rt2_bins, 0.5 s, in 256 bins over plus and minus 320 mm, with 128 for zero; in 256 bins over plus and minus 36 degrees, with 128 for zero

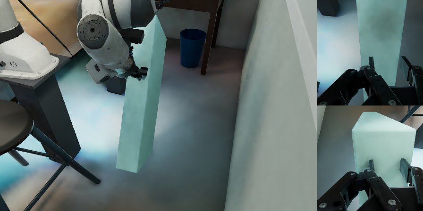R -386 -42 664, -7 57 -82, 99 11 -1, 44. L -430 226 549, 7 -64 -77, -99 -11 0, 44. Camera -727 825 1011, 23 -70 -67, -95 -32 1

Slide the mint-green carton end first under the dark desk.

0 129 116 124 127 127 126 127 125 143 110 123 126 128 127
